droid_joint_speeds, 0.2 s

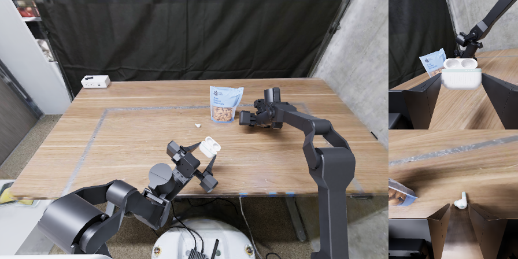R joints 0 138 107 -20 -6 6, 607 -226 17, 62 12 -78, -1 -99 -15, 30. L joints -28 103 23 82 14 15, 349 17 144, 74 -67 5, -63 -72 -28, 56. Camera -15 51 631, 69 0 -73, -1 -100 -1

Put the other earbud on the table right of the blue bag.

[0.00, -0.03, -0.06, 0.05, 0.01, 0.00, 0.68, 0.00, 0.00, 0.00, 0.00, 0.00, 0.00, 0.81]
